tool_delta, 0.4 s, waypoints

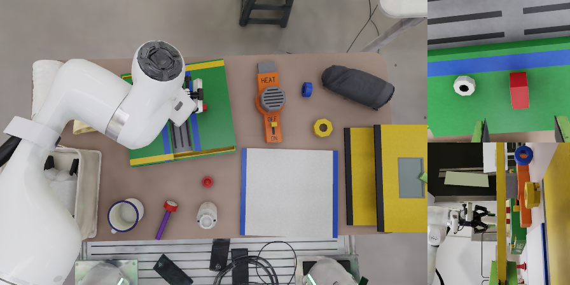R 614 767 -61, -84 1 55, 1 100 0, 7. L -178 709 131, -26 96 -4, 15 0 -99, 54. Camera 845, -1 100 6, 100 1 0

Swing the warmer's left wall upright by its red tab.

R438453621499473462493 L501500565500489500501
